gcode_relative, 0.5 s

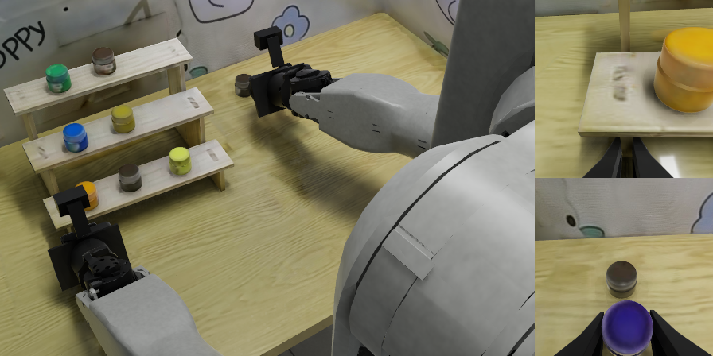R 744 -256 55, 84 -18 -51, -21 -98 0, 34. L 673 167 22, 89 -17 -42, -19 -98 0, 8. Base. Camera -100 436 909, 54 -45 -71, -64 -77 0

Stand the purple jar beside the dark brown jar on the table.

T1 G91 G1 X-0.5 Y-3.1 Z-26.6 A0.0 B-0.1 C0.1 S0.0
T2 G91 G1 X0.0 Y0.0 Z0.0 A0.0 B0.0 C0.0 S0.0
